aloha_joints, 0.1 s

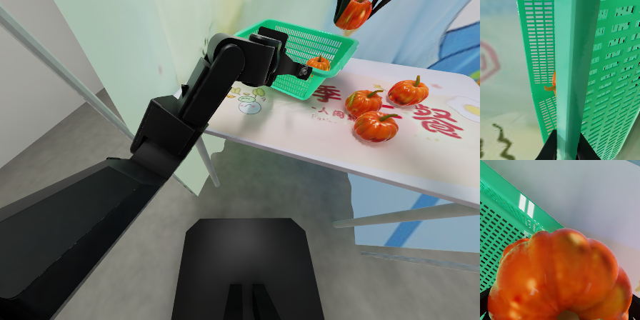R joints 66 154 -56 -52 -117 -19 73, 758 -294 161, 26 -8 -96, -2 -100 7, 83. L joints 53 -3 -40 100 -28 -60 -48, 653 -70 104, 86 -40 -32, -25 21 -95, 12. Torso joints 200. Base. Camera 218 28 288, 50 0 -87, -1 -100 0
[0.930, -0.050, -0.699, 1.737, -0.486, -1.049, -0.837, 0.12, 1.157, 2.683, -0.980, -0.902, -2.046, -0.339, 1.267, 0.83, 0.200, 0.000, 0.000, 0.000]

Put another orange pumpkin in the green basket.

[0.930, -0.050, -0.699, 1.737, -0.486, -1.049, -0.837, 0.09, 1.185, 2.740, -1.027, -0.869, -2.030, -0.357, 1.281, 0.77, 0.200, 0.000, 0.000, 0.000]
